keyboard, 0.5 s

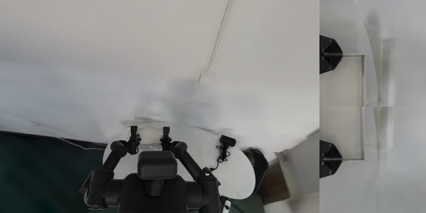R 79 1164 614, 1 71 71, 100 0 -2, 4. L -159 1164 618, 1 71 71, 100 -1 -1, 4. Camera 1253, 2 78 62, 100 -2 0

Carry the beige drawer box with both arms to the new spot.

R> d21 r44 w4 x4 L> d21 r44 w3 x4
